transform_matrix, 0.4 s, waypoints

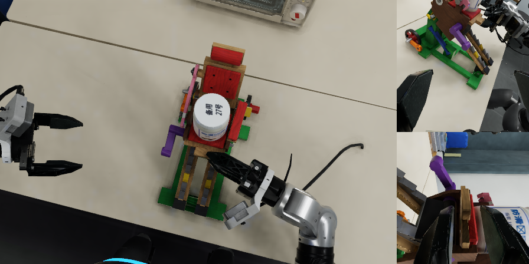R 273 -35 161, 28 96 0, 1 0 100, 24. L 235 188 204, 26 -91 -33, -85 -38 37, 81. Camera 143 -40 808, 25 6 -97, 23 -97 0
right matrix: -0.959 0.005 0.284 0.273 0.284 0.001 0.959 -0.035 0.005 1.000 -0.003 0.161; gripper: 0.024
left matrix: 0.459 -0.851 0.257 0.235 -0.187 -0.375 -0.908 0.188 0.869 0.368 -0.331 0.204; gripper: 0.081

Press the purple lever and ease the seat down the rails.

right matrix: -0.959 0.006 0.284 0.272 0.284 0.001 0.959 -0.035 0.005 1.000 -0.003 0.161; gripper: 0.025
left matrix: 0.122 -0.992 -0.016 0.248 -0.410 -0.035 -0.912 0.132 0.904 0.118 -0.411 0.177; gripper: 0.082
